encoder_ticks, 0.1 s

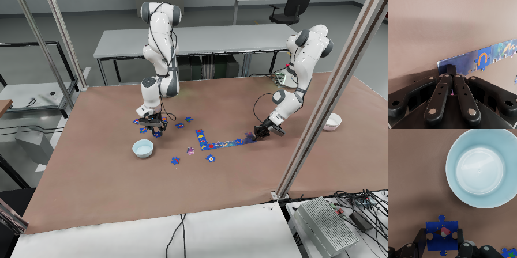R joints 17 19 -23 -132 16 149 -4, 530 -586 76, 2 0 -100, -25 -97 0, 44. L joints -20 56 -22 -87 -29 157 -6, 588 7 16, 1 -57 -82, 1 -82 57, 0. Camera 1492 -486 987, -73 9 -68, 12 99 0
2240,2264,1787,552,2230,3744,2002,44,1818,2683,1799,1058,1719,3833,1982,0

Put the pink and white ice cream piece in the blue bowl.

2204,2316,1785,636,2238,3691,1975,33,1816,2692,1800,1065,1720,3833,1981,0
